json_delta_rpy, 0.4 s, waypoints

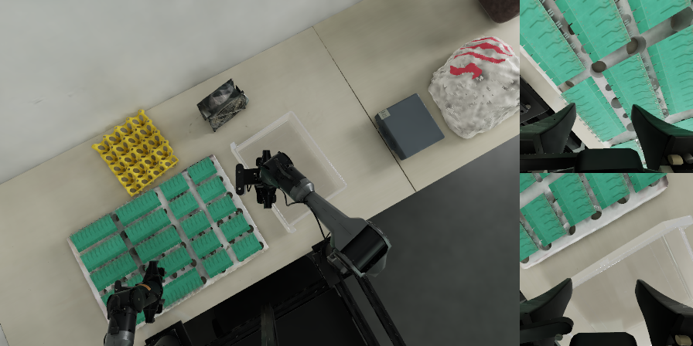R 294 -191 139, 3 13 -99, 89 -46 -3, 82. L 171 223 92, -5 -7 -100, 87 -49 -1, 72. Camera 194 -121 1111, 13 -8 -99, -48 -88 0

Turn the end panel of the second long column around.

{"right": {"position": {"x": -17.0, "y": -51.8, "z": 2.0}, "rotation": {"roll": 0.6, "pitch": -1.5, "yaw": -5.4}}, "left": {"position": {"x": -26.8, "y": -28.7, "z": -9.9}, "rotation": {"roll": 1.4, "pitch": 3.2, "yaw": 28.7}, "grip": 0.71}}
